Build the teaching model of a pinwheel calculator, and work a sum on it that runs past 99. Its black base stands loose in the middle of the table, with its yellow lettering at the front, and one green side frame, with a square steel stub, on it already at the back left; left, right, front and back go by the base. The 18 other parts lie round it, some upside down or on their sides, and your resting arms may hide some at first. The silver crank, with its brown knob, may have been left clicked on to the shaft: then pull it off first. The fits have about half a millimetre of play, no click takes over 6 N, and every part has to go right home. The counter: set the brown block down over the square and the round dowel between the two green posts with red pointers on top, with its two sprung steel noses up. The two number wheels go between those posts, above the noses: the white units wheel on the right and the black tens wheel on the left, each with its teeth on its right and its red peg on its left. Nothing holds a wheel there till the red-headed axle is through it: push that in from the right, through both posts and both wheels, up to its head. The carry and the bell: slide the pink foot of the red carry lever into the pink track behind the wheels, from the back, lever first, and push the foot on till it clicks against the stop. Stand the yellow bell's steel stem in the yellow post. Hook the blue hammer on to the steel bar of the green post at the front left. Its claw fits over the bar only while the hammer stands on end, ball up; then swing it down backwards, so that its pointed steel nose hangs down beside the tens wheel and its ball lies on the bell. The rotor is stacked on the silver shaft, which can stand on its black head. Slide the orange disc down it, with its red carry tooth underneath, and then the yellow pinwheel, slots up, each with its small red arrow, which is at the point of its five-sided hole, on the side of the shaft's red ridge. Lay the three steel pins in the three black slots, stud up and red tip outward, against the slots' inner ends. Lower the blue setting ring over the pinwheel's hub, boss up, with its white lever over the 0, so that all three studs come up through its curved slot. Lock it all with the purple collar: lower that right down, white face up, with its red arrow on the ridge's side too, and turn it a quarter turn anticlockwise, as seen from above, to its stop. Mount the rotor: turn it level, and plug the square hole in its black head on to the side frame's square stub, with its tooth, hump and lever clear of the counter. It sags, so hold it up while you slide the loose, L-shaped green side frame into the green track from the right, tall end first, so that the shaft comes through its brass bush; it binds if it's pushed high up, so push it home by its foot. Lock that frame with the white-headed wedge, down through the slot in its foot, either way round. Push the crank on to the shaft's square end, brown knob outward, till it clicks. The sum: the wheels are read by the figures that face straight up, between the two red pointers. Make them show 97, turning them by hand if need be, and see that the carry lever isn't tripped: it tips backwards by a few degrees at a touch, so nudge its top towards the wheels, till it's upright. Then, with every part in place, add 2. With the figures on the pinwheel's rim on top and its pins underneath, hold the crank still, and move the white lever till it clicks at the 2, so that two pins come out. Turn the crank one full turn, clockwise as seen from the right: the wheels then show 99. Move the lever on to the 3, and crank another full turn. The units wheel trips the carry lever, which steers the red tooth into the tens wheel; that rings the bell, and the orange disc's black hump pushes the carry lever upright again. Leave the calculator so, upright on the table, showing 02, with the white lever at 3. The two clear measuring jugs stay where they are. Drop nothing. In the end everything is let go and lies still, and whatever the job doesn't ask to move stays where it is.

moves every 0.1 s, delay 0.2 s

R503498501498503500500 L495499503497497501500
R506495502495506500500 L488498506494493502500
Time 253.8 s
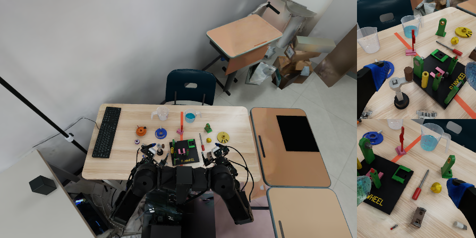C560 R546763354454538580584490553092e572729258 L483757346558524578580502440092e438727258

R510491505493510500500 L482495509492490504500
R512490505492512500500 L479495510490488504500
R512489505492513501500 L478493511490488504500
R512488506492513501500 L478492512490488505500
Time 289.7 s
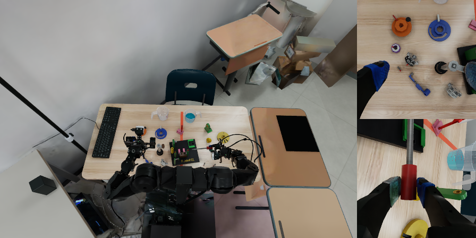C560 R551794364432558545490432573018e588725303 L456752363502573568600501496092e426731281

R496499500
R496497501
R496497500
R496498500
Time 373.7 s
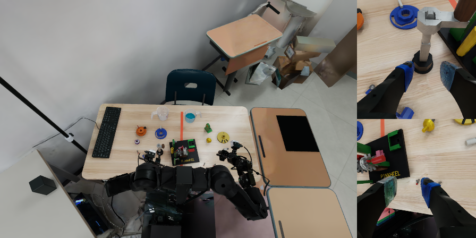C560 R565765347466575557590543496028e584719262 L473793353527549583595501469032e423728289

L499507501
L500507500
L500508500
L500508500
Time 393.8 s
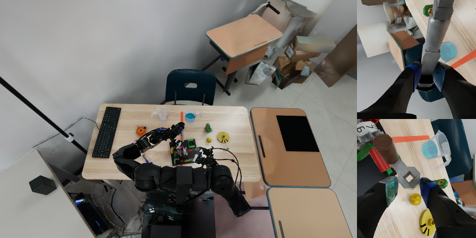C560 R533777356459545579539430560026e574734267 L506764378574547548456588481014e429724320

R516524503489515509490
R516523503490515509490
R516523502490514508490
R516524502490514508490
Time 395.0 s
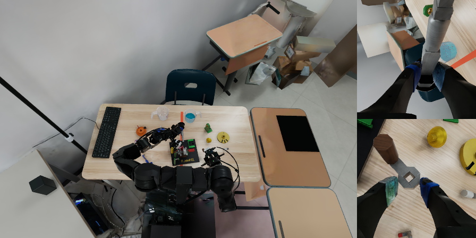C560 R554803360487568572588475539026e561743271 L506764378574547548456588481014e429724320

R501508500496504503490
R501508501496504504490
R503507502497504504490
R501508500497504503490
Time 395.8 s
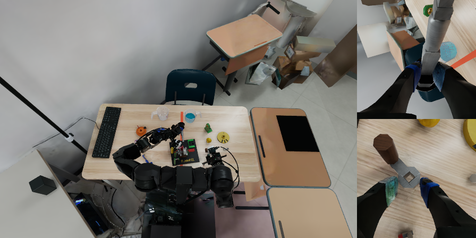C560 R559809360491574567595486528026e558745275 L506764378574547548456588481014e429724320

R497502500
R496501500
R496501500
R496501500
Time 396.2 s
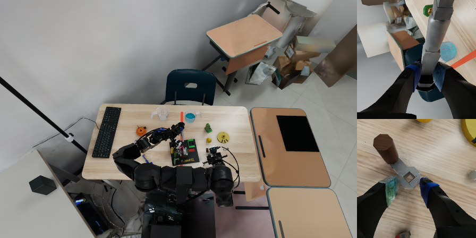C560 R560810360492575566596487526026e558746277 L506764378574547548456588481014e429724320

R497500500
hold
hold
hold
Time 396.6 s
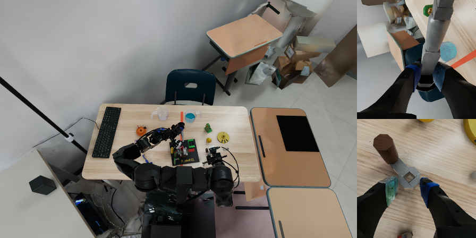C560 R559810360492575566596488526026e558746277 L506764378574547548456588481014e429724320

hold
R500503500
R500506500
R500508500
R499508500
R499508500
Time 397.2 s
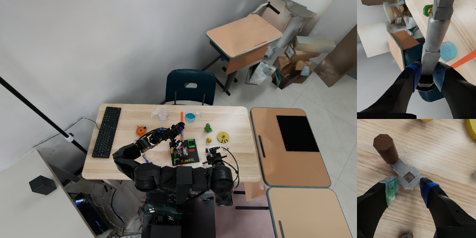C560 R560811360491575566596489526026e558746277 L506764378574547548456588481014e429724320

R500506500
R501502500
R500501500
hold
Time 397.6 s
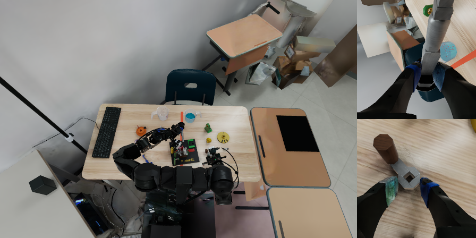C560 R559814360491575566596489526026e558746279 L506764378574547548456588481014e429724320

hold
R500500500500501499514
R500501500499501500512
R500500500499500500509
hold
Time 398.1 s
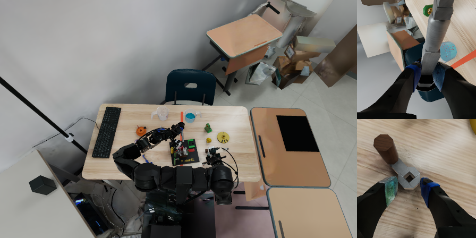C560 R559814361491575566596489525031e557746279 L506764378574547548456588481014e429724320

hold
hold
hold
hold
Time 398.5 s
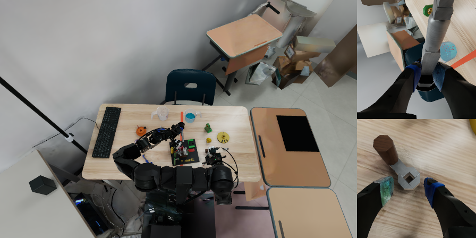C560 R559814361492575566596489525036e557747279 L506764378574547548456588481014e429724320

hold
hold
L499492498498499499490
L497483497496499499490
L493488493492496495490
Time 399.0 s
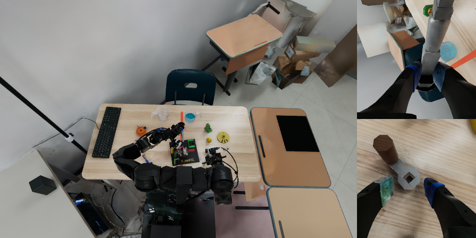C560 R559814361492575566596489525036e557747279 L506764378574547548456588481014e429724320

L488499490488493493490
L486513486485493493490
L486517485484493493490
L486516485484493493490
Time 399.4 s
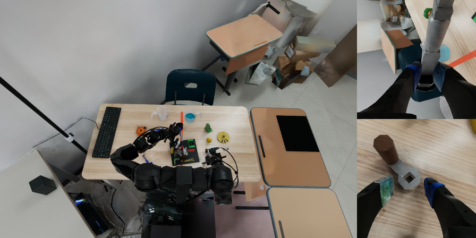C560 R559814361492575565596489525036e557747279 L504761374575549545464587466014e427723317

L486516485485493493490
L486516485485493493490
L486516484484493492490
L485516485484492492490
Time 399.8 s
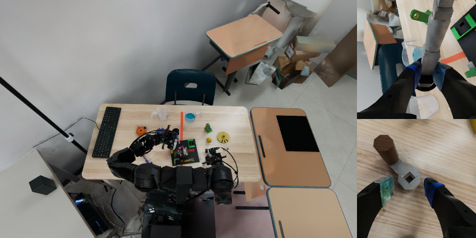C560 R559814361491575565596489525036e557747279 L500766368575551542475581446014e424723313

L485517486484492493490
L485517485484493493490
L485517485484493493490
L485517486484492493490
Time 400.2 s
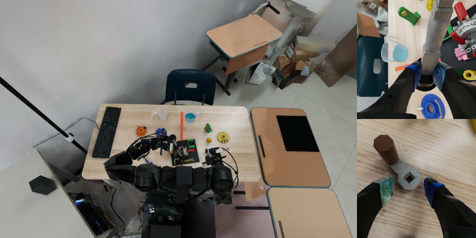C560 R559814361491575565596489526036e557747279 L495771360577552537491566426014e422722308

L486517485484492493490
L485516485484493493490
L485517484484493493490
L485517485484493493490
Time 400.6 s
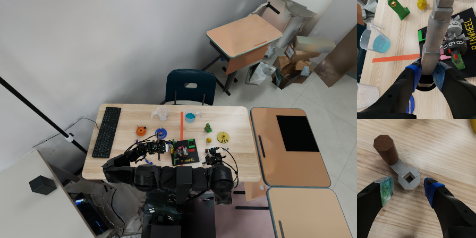C560 R559814361491575565596489526036e557747279 L492776355579551534504551414014e420721305

L486518483483493493490
L485517483483493493490
L485518482483493493490
L485525483483493493490
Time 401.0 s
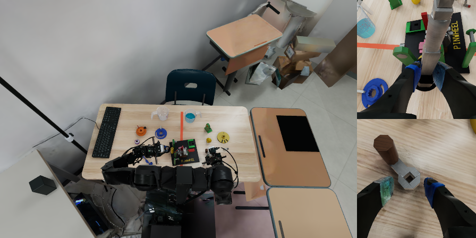C560 R559814361491575565596489526036e557747279 L486780349581550531519528406014e420721302

L487529485485494494490
L493522489490495496490
L497518494495497497490
L500517496497499498490
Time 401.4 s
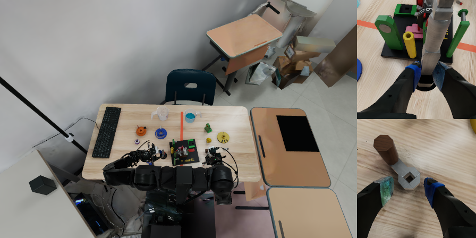C560 R559814361491575565596489526036e557747279 L481787345582550528528508404014e420723301

L500518497
L500514497
L500511498
L499509499
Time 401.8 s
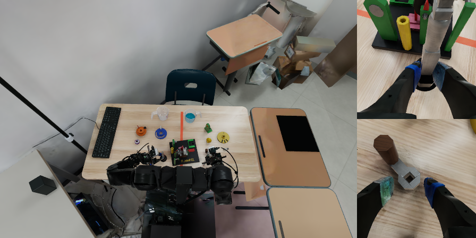C560 R559814361491575565596489526036e557747279 L481795343582549528530503405014e423728302

L500507499
L500507499
L500507499
L500507499
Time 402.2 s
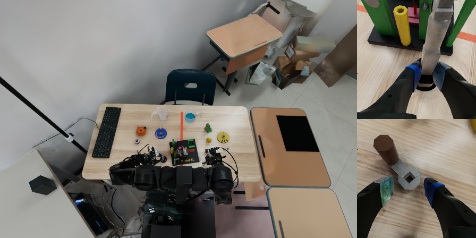C560 R559814361491575565596489526036e557747279 L481798343582549528530502405014e425730303

L500503499
hold
hold
hold
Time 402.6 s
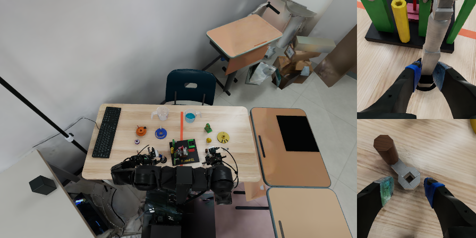C560 R559814361491575565596489526036e557747279 L481801343582550527530502405014e427731303

L500503500
L500506499
L500508500499500499490
L501507500
L500508500
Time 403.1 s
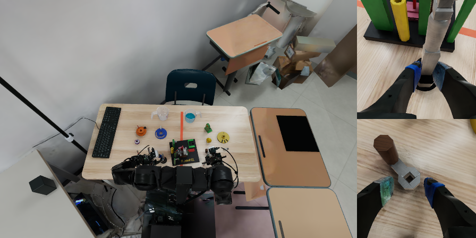C560 R559814361491575565596489526036e557747279 L481802342583549527530502405014e428732304

L500505500
L500503500
hold
hold
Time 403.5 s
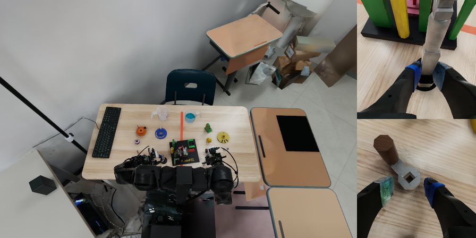C560 R559814361491575565596489526036e557747279 L481804343583548528531501405014e430734305

hold
L500501499499500500514
L500501499500500500512
L500501499500500500509
hold
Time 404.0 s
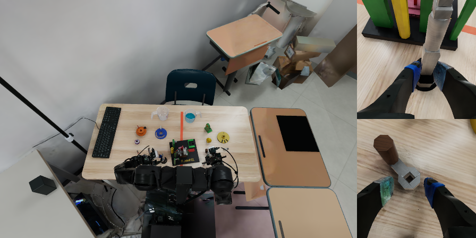C560 R559814361491575565596489526036e557746279 L481804343583548528531501405020e430734305

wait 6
R501490491
R502479483501500502500
R505463481499504508500
R509450485497507512500
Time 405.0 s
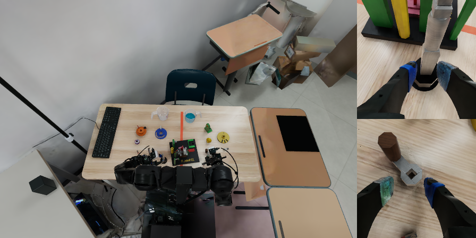C560 R559812358491576565596490526036e558746276 L481804343583548528531501405025e430734305

R509445493498507514500
R508448495497508514500
R508451495496508514500
R508451495496508514500
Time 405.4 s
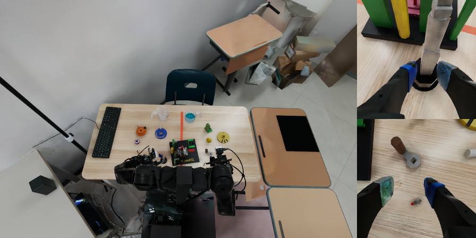C560 R561795351482577561598511516036e559741266 L481804343583548528531501405025e430734305

R510452495496509514500
R509452495496509514500
R508462495496507511500
R507470497497505508500
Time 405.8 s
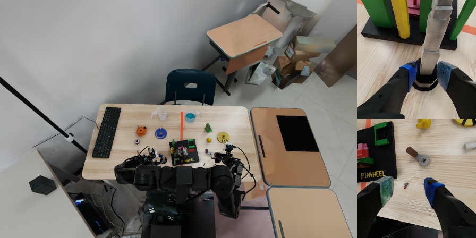C560 R563776348471576558594534502036e562739265 L481804343583548528531501405025e430734305

R504485499498503504500e513493499
R503494501e509494497
hold
hold
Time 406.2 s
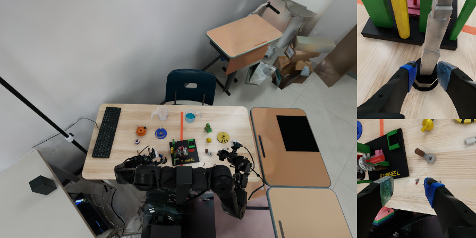C560 R566766347467576556590543495036e567738265 L481804343583548528531501405025e430734305

R500499502
hold
hold
hold
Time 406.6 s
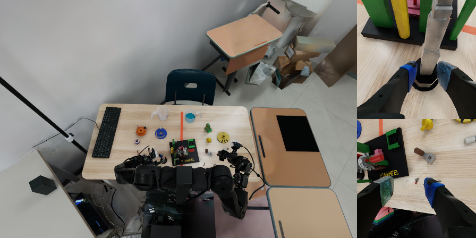C560 R566766347467576556590543495036e567737265 L481804343583548528531501405025e430734305

hold
L489492496500500500538
L477484493500500500538
L467470491500499501524
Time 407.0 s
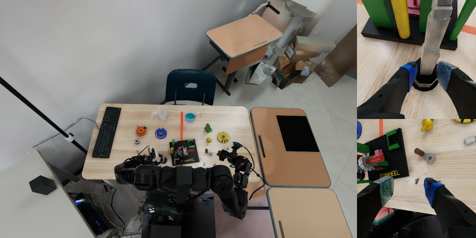C560 R566766347467576556590543495036e567737265 L481804343583548527531502405032e429733304

L466458492500497500505
L473465503499490500500
L479479512497484501500
L488490515496482501500
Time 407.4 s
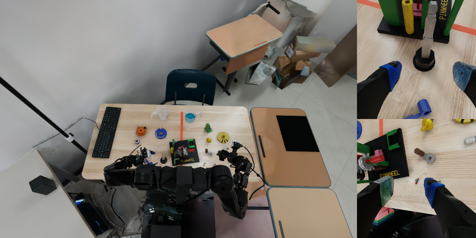C560 R566766347467576556590543495036e567737265 L468792341582549531535501406062e420723300

L490495517497482501500
L490497518497482501500
L489498519497481502500
L489498519497481502500
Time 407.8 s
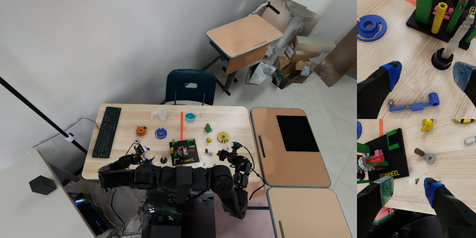C560 R566766347467575556590543495036e567737265 L464788348570552549558497419062e417718297

L490497518497481501500
L489497518497481501500
L490498519497482501500
L490497519497482501500
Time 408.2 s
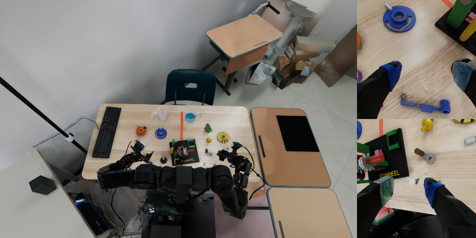C560 R566766347467575557590543495036e567737265 L460788358552557564579496439062e417717296

L491497520497481500500
L492496521498481500500
L492496521498481500500
L491495522498481500500
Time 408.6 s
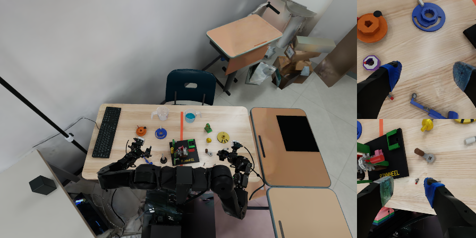C560 R566766347467575557590543495036e567737265 L455789366531562572593496463062e417718296

L491495522498481500500
L491495522498481500500
L492495522498481500500
L491495523498481500500
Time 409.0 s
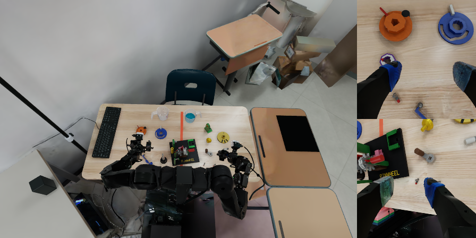C560 R566766347467575557590543495036e567737265 L450789376509566575599498490062e420723298

L490496523498481500500
L488501524498480501500e520521516
L488505525498480501500e525523520
L493504516499488499500
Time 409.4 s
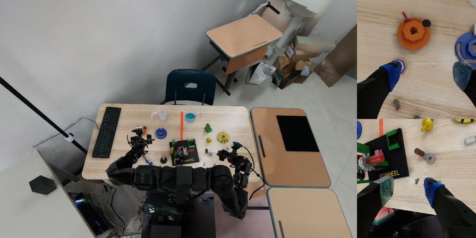C560 R566766347467575557590543495036e567737265 L446789385487569571599500517062e425729303

L495508511500496499500
L494513509500498500500
L496515508
L498511508500498500500
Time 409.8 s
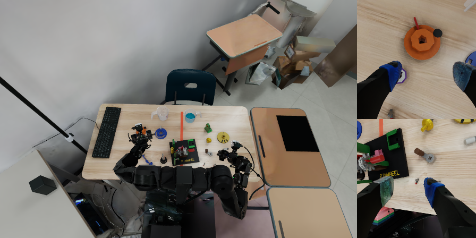C560 R566766347467575557590543495036e567737265 L443792392477570568595501531062e431734308

L496509506
L498507505
L498506504
L499506504e509506502
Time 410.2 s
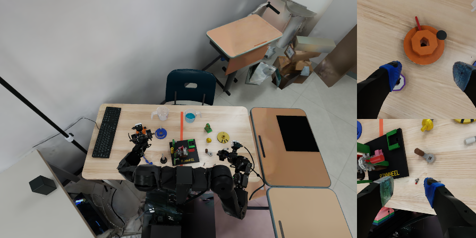C560 R566766347467575557590543495036e567737265 L442797395476570567594501533062e435737311

L499506504e510506502
L498507503500498499500
L497505501
hold
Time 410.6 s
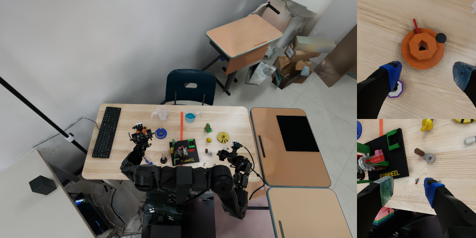C560 R566766347467575557590543495036e567737265 L442798397476569568595501532062e438738312

L500498502
L500498502
hold
hold
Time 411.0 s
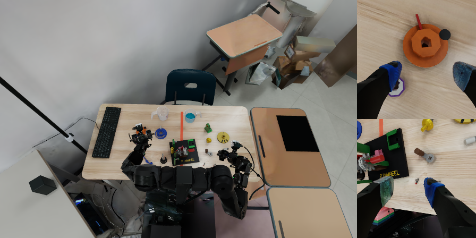C560 R566766347467575557590543495036e567737265 L441801396475570567594502533062e439739312

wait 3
L499502502
L499504504
L498505505
L498505505499499500500
